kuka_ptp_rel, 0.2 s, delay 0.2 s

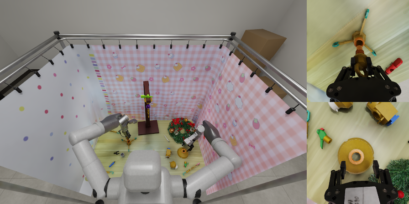R joints 106 63 -131 -77 36 -36 79, 351 -333 90, -28 43 -86, 81 58 3, 55. L joints -123 32 135 -92 -128 65 8, 427 203 140, 0 0 -100, -60 -80 0, 22. Camera -113 -31 1173, 69 0 -72, 0 -100 1

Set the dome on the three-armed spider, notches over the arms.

R: PTP_REL {A1 -0.18, A2 -0.05, A3 -0.08, A4 0.15, A5 -0.37, A6 -0.09, A7 -0.10}
R: GRIP(55.5)
L: GRIP(10.3)
